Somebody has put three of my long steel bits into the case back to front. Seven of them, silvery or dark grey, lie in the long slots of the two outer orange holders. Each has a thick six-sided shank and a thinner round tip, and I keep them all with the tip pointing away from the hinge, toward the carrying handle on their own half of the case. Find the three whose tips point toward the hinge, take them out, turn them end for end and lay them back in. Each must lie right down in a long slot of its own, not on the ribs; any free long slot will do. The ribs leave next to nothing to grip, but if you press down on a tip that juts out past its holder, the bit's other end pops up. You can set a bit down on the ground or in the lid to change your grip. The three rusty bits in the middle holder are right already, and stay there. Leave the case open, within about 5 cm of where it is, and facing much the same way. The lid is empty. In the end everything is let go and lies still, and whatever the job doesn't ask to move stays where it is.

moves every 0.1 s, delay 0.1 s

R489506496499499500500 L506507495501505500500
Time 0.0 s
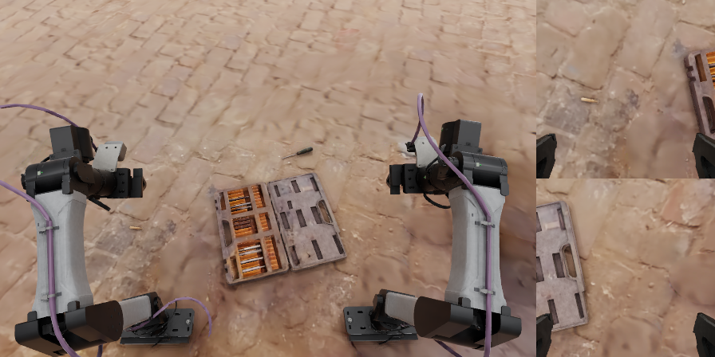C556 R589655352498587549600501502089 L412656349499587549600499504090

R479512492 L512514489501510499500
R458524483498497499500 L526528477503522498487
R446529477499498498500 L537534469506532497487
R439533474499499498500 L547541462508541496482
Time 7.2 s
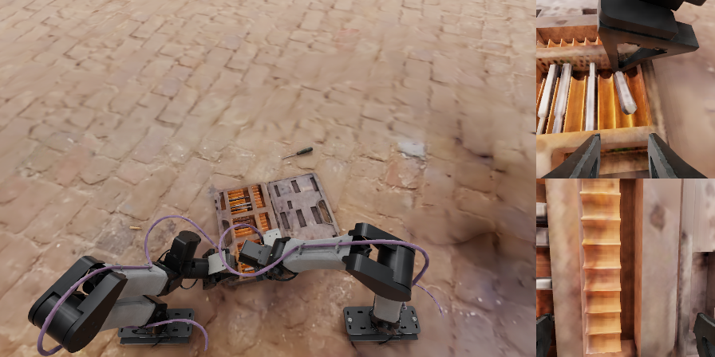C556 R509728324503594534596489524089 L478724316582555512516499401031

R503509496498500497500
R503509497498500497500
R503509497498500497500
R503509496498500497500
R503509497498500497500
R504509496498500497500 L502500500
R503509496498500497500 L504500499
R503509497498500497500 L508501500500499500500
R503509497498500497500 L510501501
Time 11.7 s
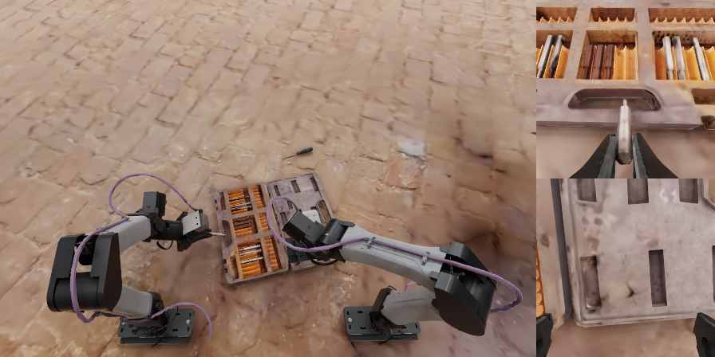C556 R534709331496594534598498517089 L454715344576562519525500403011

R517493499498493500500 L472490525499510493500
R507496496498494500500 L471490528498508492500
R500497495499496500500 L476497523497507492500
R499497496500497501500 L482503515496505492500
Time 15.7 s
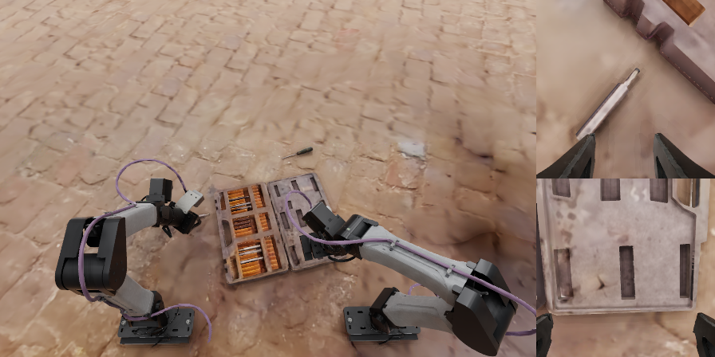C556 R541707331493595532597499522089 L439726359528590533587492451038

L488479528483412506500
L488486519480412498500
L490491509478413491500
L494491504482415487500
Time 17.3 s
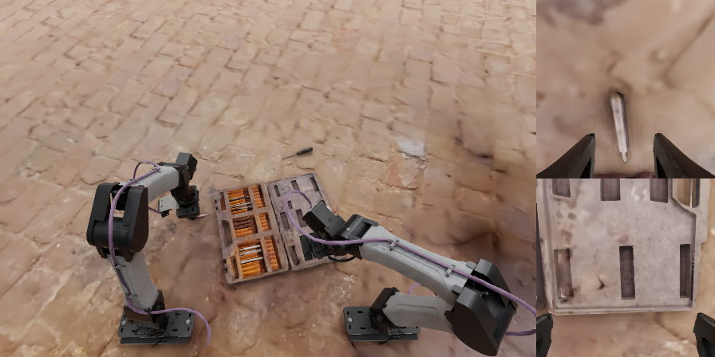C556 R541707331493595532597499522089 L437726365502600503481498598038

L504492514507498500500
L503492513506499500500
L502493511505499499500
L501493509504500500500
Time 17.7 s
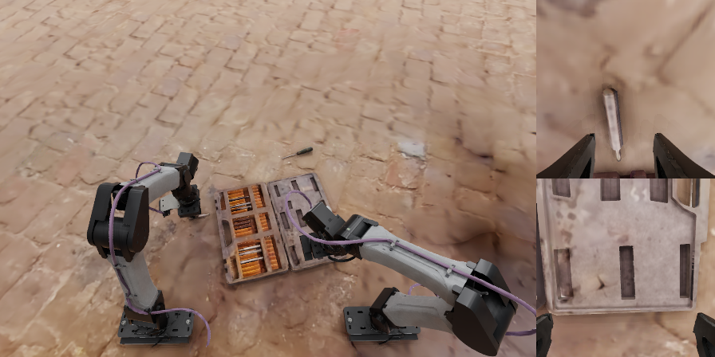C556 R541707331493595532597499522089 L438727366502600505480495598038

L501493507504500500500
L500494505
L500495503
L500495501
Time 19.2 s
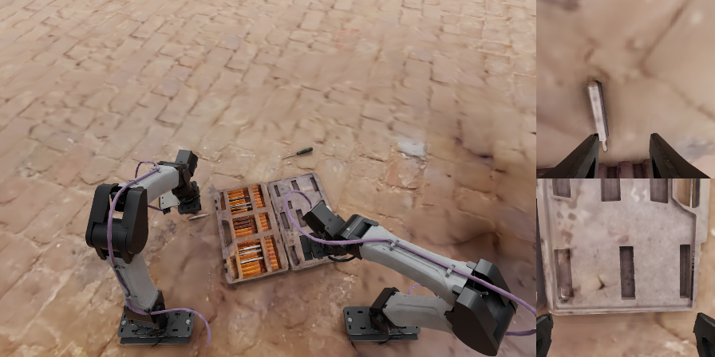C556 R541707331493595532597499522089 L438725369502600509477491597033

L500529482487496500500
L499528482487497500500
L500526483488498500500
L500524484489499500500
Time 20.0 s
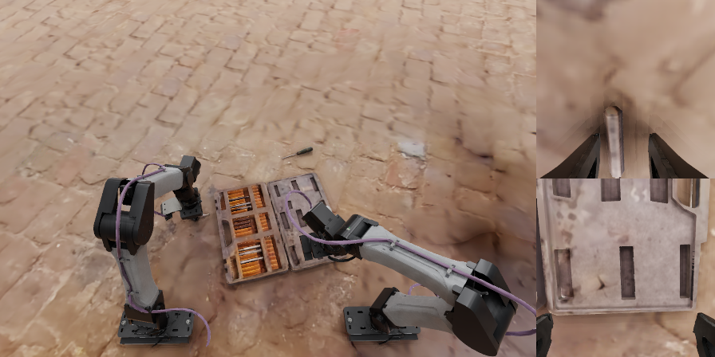C556 R541707331493595532597499522089 L438732365500600500475500597032

L501513488493499499492
L501513488493499499492
L500511489494499500484
L500508491495499500485
L499508491495499500488
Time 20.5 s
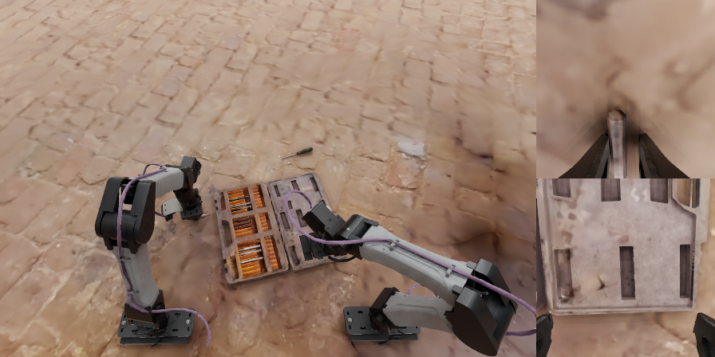C556 R541707331493595532597499522089 L438733365501600499474501597015

L499508490495500500492
L499508490495500500495
L499508490495500500495
L500501493498500500491
L500494495500500499491
L501480500505500499491
L502467505509500498491
L509458503510510498491
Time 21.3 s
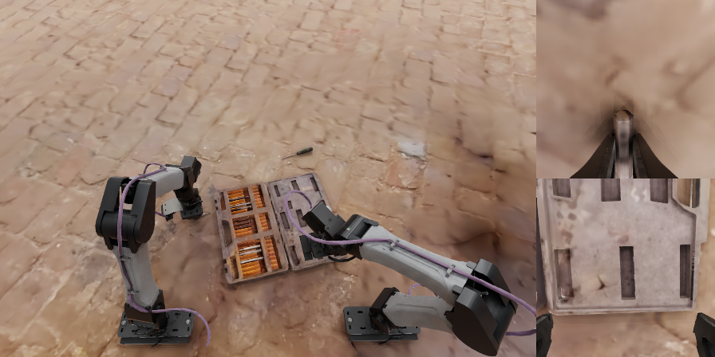C556 R541707331493595532597499522089 L438733365501600498474502596011

L515450504512519498491
L525455495507534499491
L530462486503545501491
L534467480500554503491
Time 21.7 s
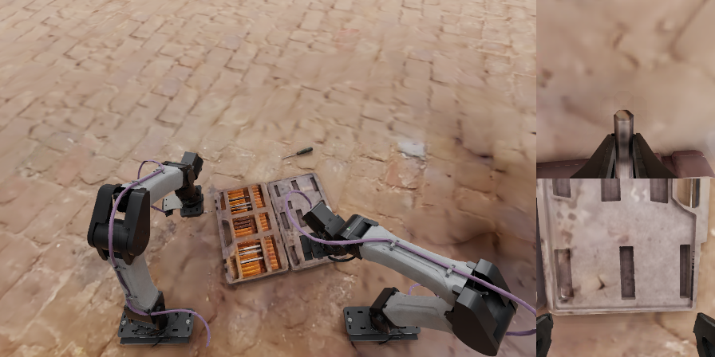C556 R541707331493595532597499522089 L443724363503600502492498600011

L535467477499559503491
L534468478501561502491
L532470480503561500491
L532474479505563499491
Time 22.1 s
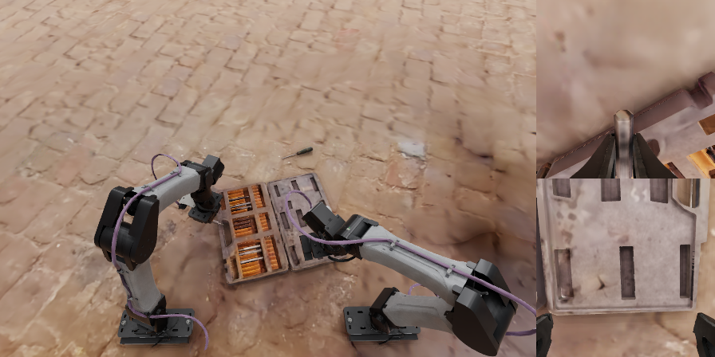C556 R541707331493595532597499522089 L455719354500600494546506589011

L533476478506565498491
L533478478508565498491
L531481477510564498491
L531483478516564498491
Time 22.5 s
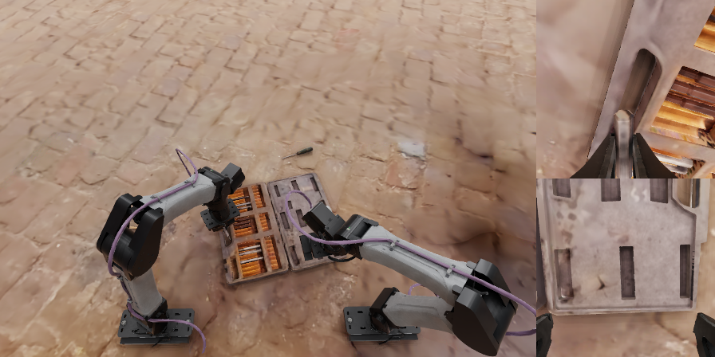C556 R541707331493595532597499522089 L467716344499600494589504545011

L533483480522566497491
L538482484527567494491
L542480489529567491491
L544481493529565487491
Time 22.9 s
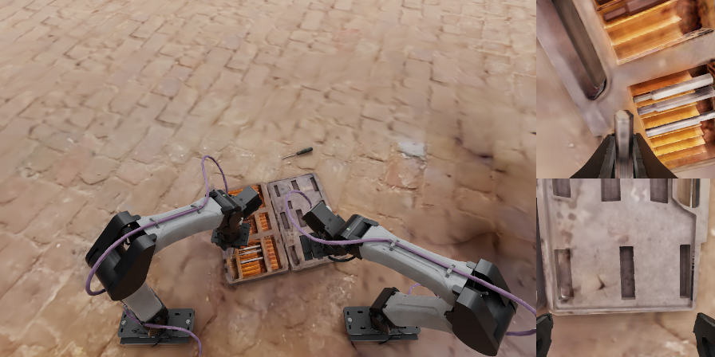C556 R541707331493595532597499522089 L476716331500600505598501481011

L545483495527563483491
L547485495525561480491
L550485493523560477491
L550486495520553476491
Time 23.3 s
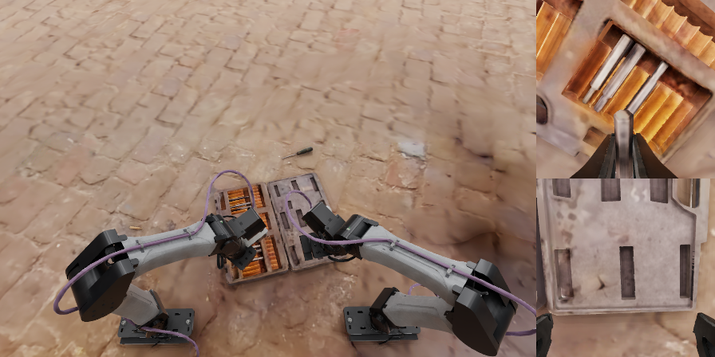C556 R541707331493595532597499522089 L483717324515598515570500428011

L548487496517546476491
L541489500514535480491
L535490502511526483491
L528493504508517487491
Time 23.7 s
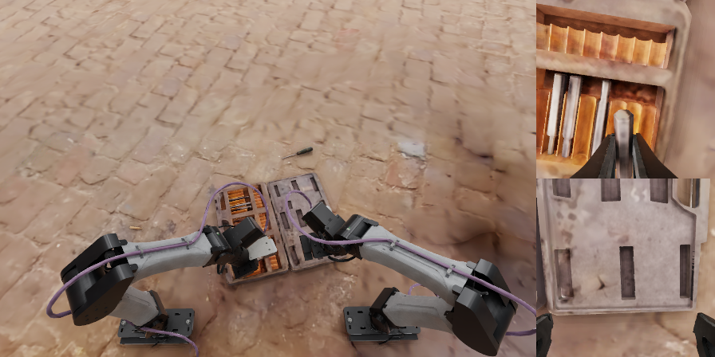C556 R541707331493595532597499522089 L491720320533594512536499407011

L521498505506511491491
L516498505505507493491
L514496505505505494491
L515492506505504493491
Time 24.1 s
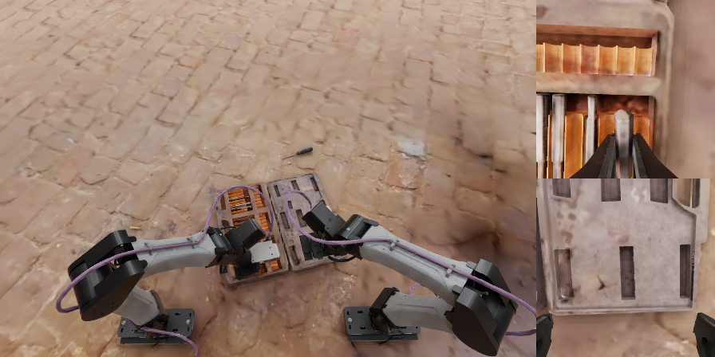C556 R541707331493595532597499522089 L492723319534594508528498404011

L516489507505504492491
L516488508506504491491
L516487508506504491491
L516486508506503491491
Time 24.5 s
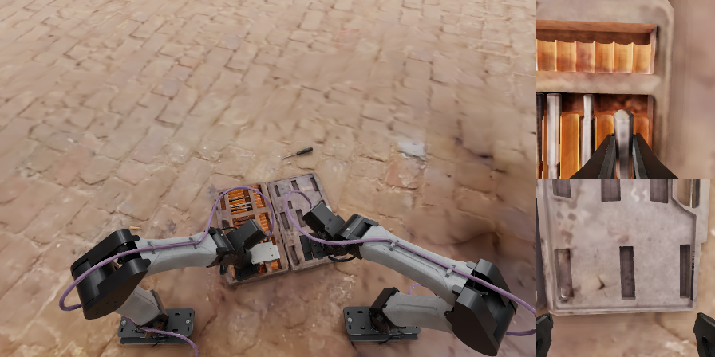C556 R541707331493595532597499522089 L492724319534594508527498404011

L515487508506503491491
L514488507505503492491
L511489505504502493491
L507491504503501495491
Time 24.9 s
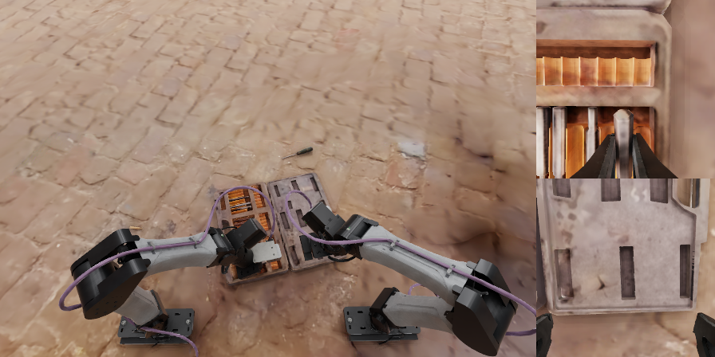C556 R541707331493595532597499522089 L495723320538592509525500403011

L504493503502500497491
L502496501
hold
hold
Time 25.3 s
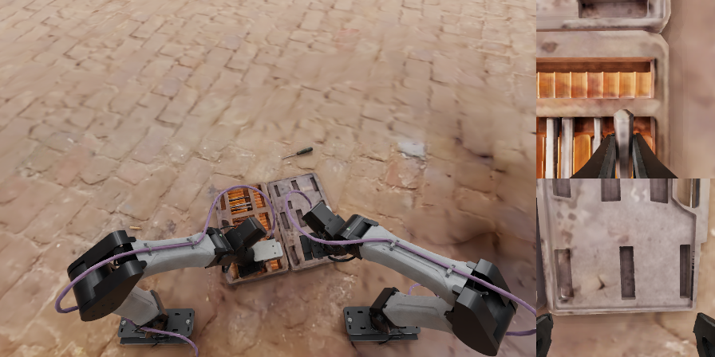C556 R541707331493595532597499522089 L496721321541590511524501403011

hold
L498502500500500501508
L497504499499500502500
L496508498499500504500
L494512498498500505500
L492515497497500506500
L491519497497500508500
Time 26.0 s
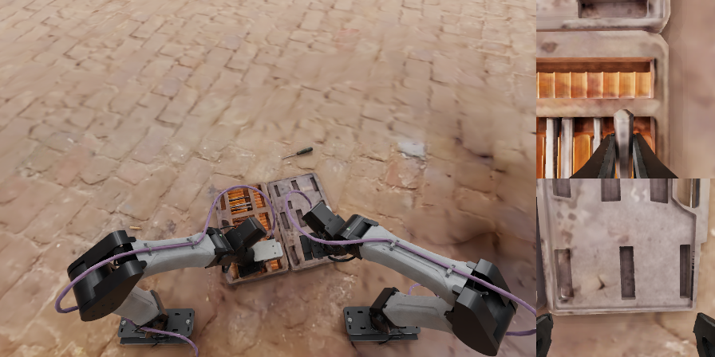C556 R541707331493595532597499522089 L496721321541591511524501403011

L489519496497500509500
L487517496497499509500
L484514496498499510500
L482513496498500511500
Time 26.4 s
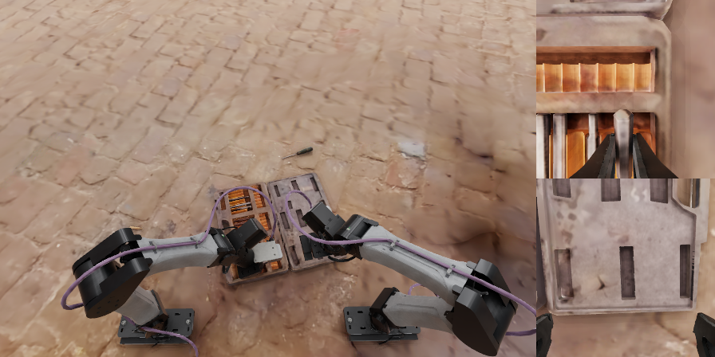C556 R541707331493595532597499522089 L495724320538592509524500403011

L482513496498500510500
L484513496498500510500
L487513497498500508500
L488514497498499508500
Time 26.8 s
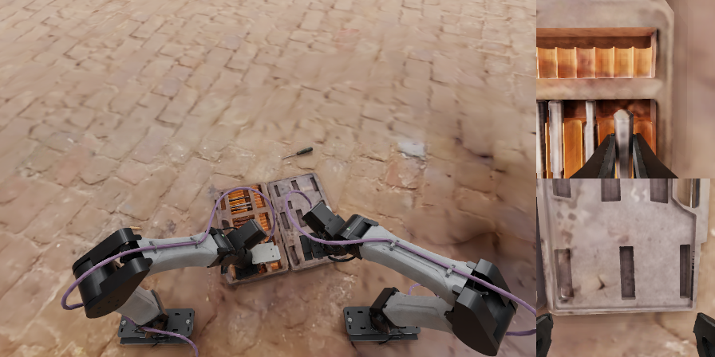C556 R541707331493595532597499522089 L493725319534594509524500403011

L489513497498500507500
L489512498498499507500
L490511498498500507514
L490511498498499507507
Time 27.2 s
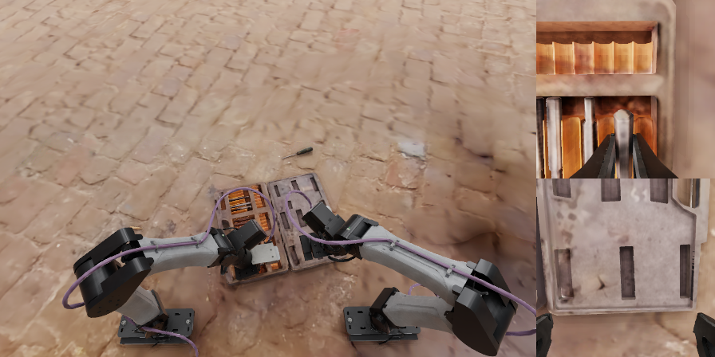C556 R541707331493595532597499522089 L492725319533594508524500403013

L491511498498499506500
L491510498499499506500
L493508498499500505500
L495505499499500503500
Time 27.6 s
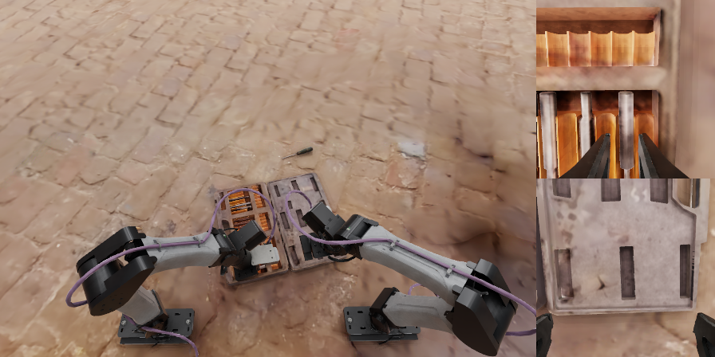C556 R541707331493595532597499522089 L491727319529595507524500403018

L497503499
hold
hold
hold
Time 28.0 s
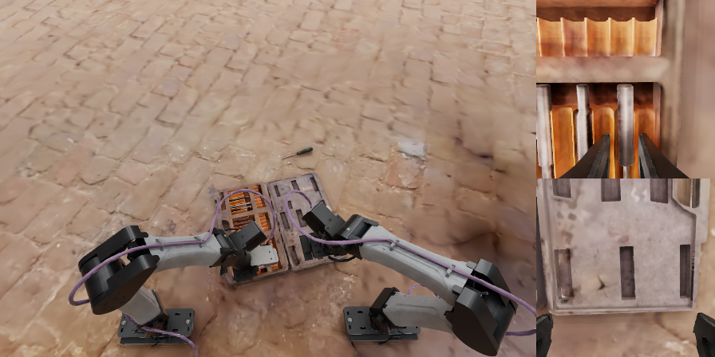C556 R541707331493595532597499522089 L490728318527596507524500403018

hold
L502495501501500499500
L503491502502500497500
L503480504504500492500
L504469507507500487500
R489502499 L488465506508500478504
R478504499500500499500 L472468506507501471500
R457507499501501498500 L456474504506502465508
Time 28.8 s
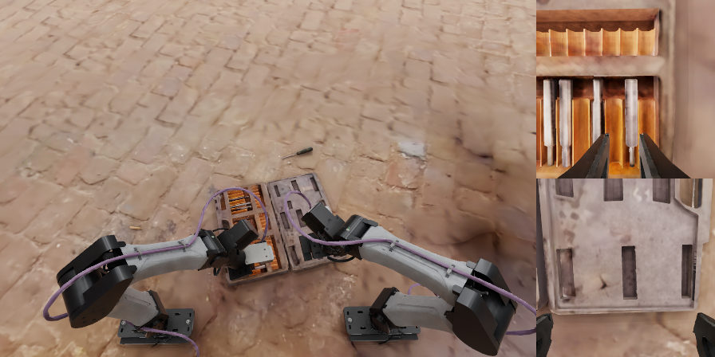C556 R539707330493595532597499524089 L486722319538592512526502403020

R442511500502503497500 L454474502507505461505
R435512501504505498500 L468477500508509462506
R437511502505506498500 L481480497509512465500
R449514505505507499500 L503492494509515473500
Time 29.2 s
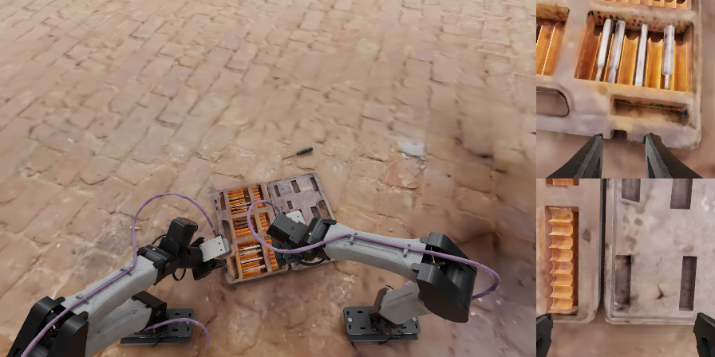C556 R519710328494594532596496528089 L466718322562575521535497406029

R459518506504507498500 L517502493509514478500
R479526507503507498500 L523503497509512484500
R493531508502505498500 L520498504509507487500
R502528508501504498500 L516488510510504489500
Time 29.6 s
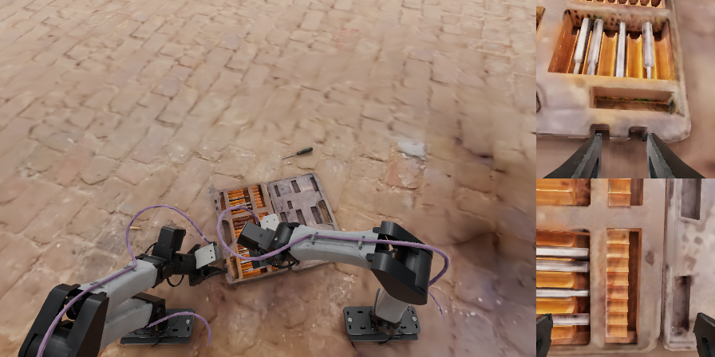C556 R505714329495593536597495525089 L467724319575565515526493404029

R505526506501503498500 L512486509509503491500
R507521504500503497500 L509487505505502493500
R509517503500503496500 L507491501503502494500
R510513502500503496500 L506492499501502495500
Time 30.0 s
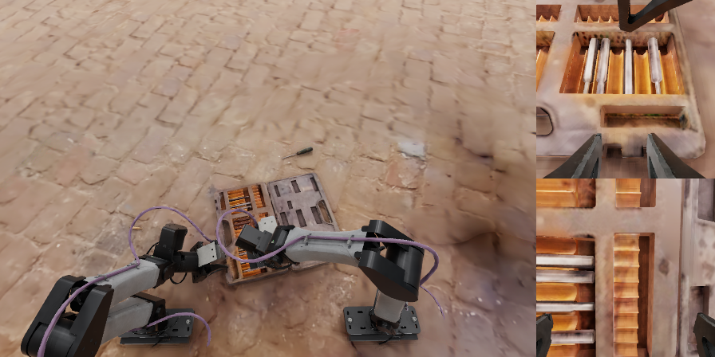C556 R503719330494593537597497525089 L469722321577561519524499403029

R511512502499503496500 L506493499501502495500
R512512501499503495500 L505494498500501496500
R513512501499502495500 L503496499500501497500
R512511500499502495500 L501497499
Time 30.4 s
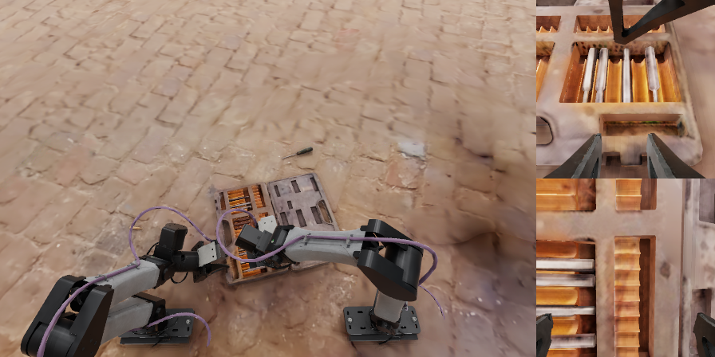C556 R503719331494593537597496524089 L470721321580558518523499403029

R509508500499501497500 L500498501
R503503500
hold
hold
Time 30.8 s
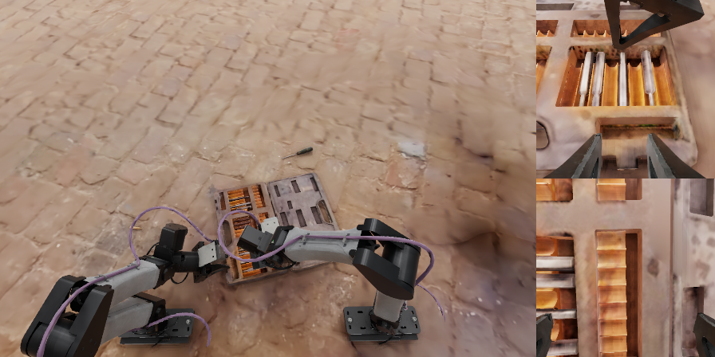C556 R506722331498593536597494523089 L471720321581557517522498403029

hold
R501502499500500499500
R502504499
R503508498499500497500 L502501501
R504512497498500496500 L504502502
R504514497498500495500 L507504503
R504514497498500495500 L509507504500499500500
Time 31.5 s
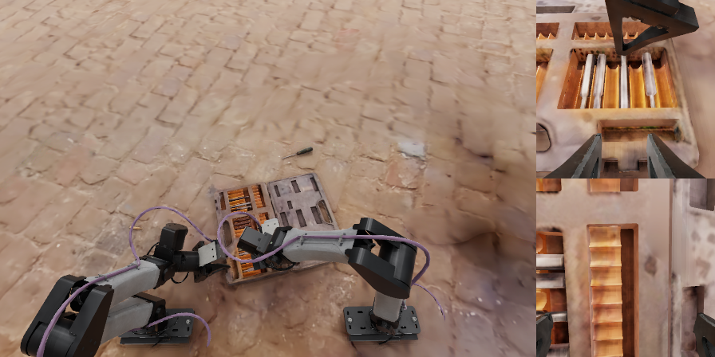C556 R507725330501594535597491522089 L471720321581556517522499402030

R503513497498500496500 L510510505
R502512497498499496500 L511510507501497500500
R502510497498499497500 L509508508502496500500
R502512497498499497500 L506505509502496500500
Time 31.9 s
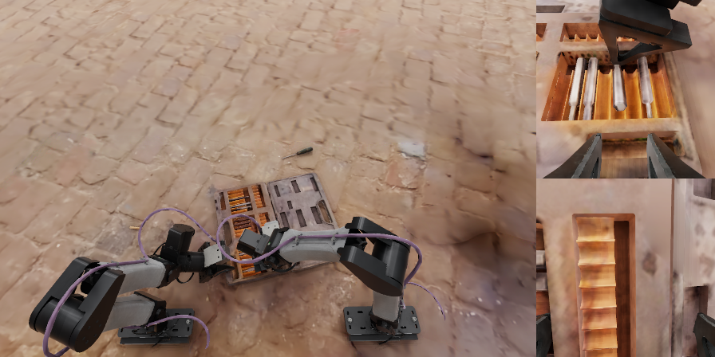C556 R508727330504594534597488522089 L475723321582556515520497402030

R502512497498499497500 L503502509503496500500
R502511497498499497500 L501502507502497501500
R502511497498499497500 L500503504501498501500
R502511497498499497500 L499504502
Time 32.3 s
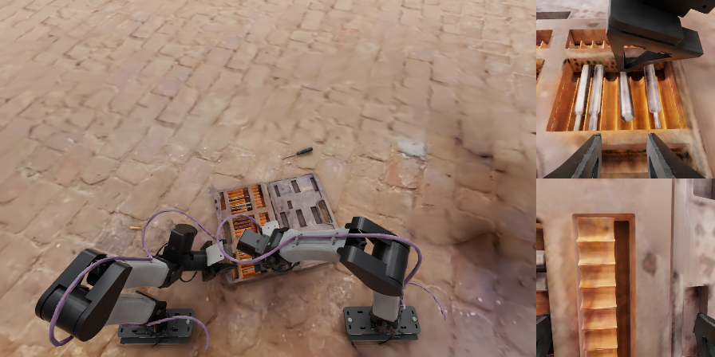C556 R508727330504594534597488522089 L476723322582554517521499402030

R502511497498499497500 L498505501
R502511497498499497500 L498505501
R502511497498499497500 L498504501
R502511497498499497500 L499503500
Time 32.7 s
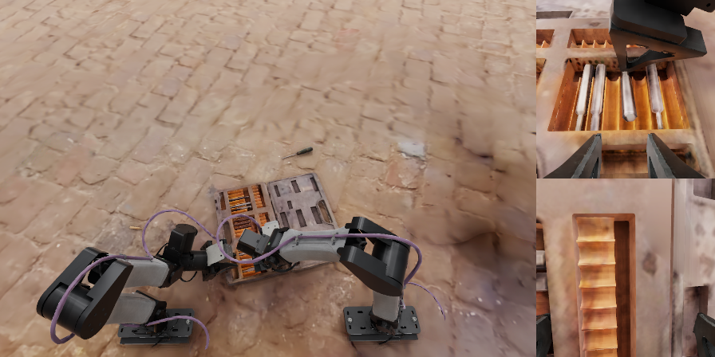C556 R508727330504594534597488522089 L476723323582554518522499402030

R502511497498499497500 L499502500
R502511497498499497500
R502511497498499497500
R502511497498499497500
